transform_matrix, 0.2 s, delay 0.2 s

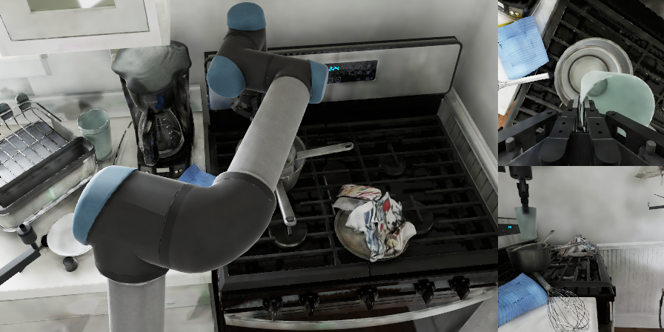R 665 44 291, 8 -8 -99, 70 -70 11, 4. Camera -186 -107 1103, 64 13 -76, 20 -98 0
matrix: 0.705 0.705 0.078 0.665 0.709 -0.701 -0.075 0.044 0.001 0.108 -0.994 0.291; gripper: 0.004

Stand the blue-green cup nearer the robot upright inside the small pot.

matrix: 0.705 0.706 0.072 0.665 0.709 -0.697 -0.113 0.047 -0.029 0.130 -0.991 0.280; gripper: 0.000
